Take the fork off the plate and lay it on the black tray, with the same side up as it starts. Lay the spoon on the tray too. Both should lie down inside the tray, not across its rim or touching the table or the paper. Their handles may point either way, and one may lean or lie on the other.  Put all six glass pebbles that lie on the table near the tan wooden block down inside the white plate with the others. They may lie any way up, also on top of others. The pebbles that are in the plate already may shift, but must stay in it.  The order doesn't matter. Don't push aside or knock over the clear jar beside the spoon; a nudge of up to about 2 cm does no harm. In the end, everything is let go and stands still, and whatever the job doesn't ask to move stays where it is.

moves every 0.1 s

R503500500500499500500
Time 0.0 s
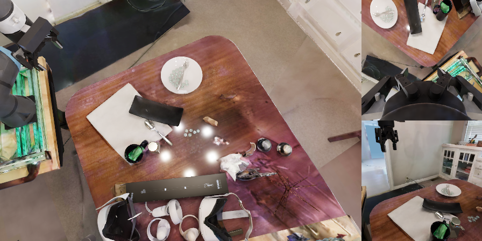C574 R394644343501600501456501410085

R511499500500495500500
R525498501500490500500
R542498502500483500500
R560500504500476500500
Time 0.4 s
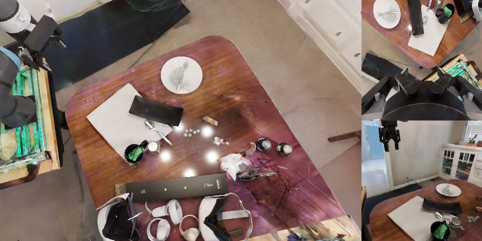C574 R399643343501600501462501407085

R578503506500469500500
R595510509500463500500
R610519513500458500500
R622530518499453500500
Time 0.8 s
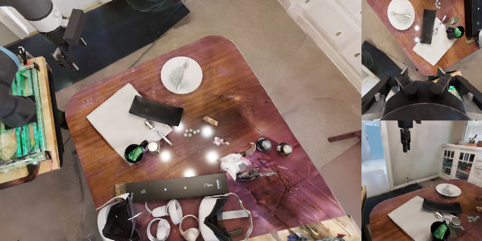C574 R421644345501600501490501400085

R596528516500463500500
R601539520499461500500
R606551525499458500500
R616567531499453500500
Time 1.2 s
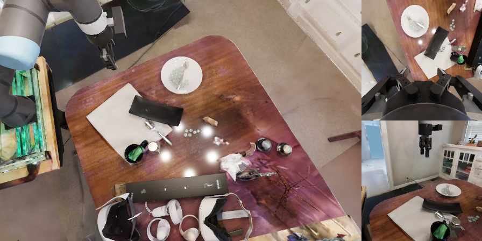C574 R446653349501600501524500403085

R593558526500462500500
R595570531500459500500
R593582535500458501500
R572568529500466501500
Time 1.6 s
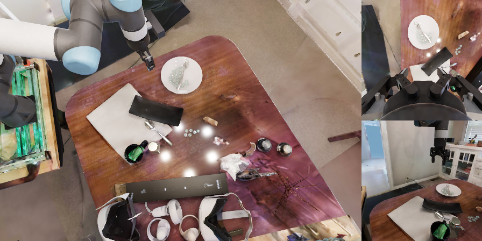C574 R470669356501600501556500417085

R574581534500464501500
R572591537500462500500
R572602541500460500500
R555584533500468500500
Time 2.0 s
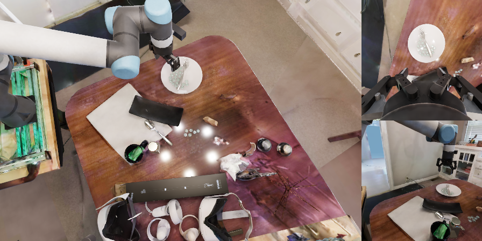C574 R488689364500600501578500438085

R549586534499469500500
R541584532499471500500
R536582531499473500500
R530574528500476501500
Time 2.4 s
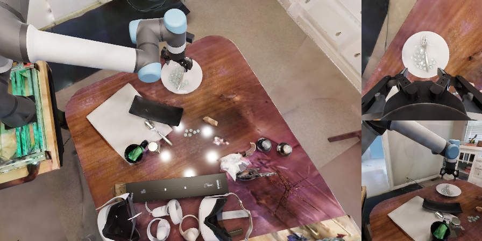C574 R499708372501600500591500459085

R521558521500481501500
R513540514500488501500
R507524508500493501500
R503514505500496500500
